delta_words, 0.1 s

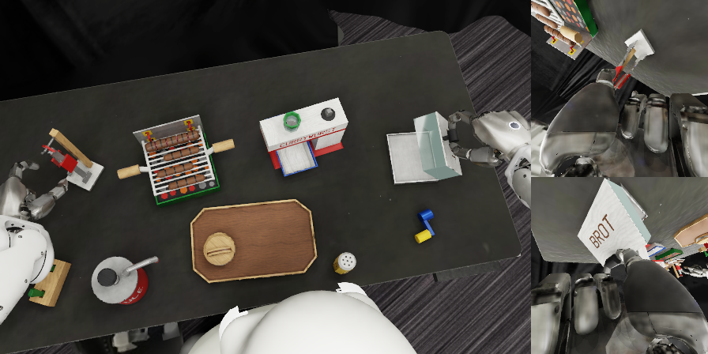R 400 939 384, -34 91 24, -2 25 -97, 25, tips -41 -84 199, -38 -117 200, -17 -80 100, 3 -81 93, 21 -87 83. L -451 945 292, 30 77 57, -88 0 47, 58, tips -41 70 200, -41 141 201, -12 80 100, 8 81 93, 26 87 83. Camera 1070, 0 95 30, 100 0 0

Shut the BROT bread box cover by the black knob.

R left 20 down 3 near 1 tipleft 2 close 25t500500500i500500500r500500500 L right 0 tipaway 0 close 1t500500500i500500500m500500500
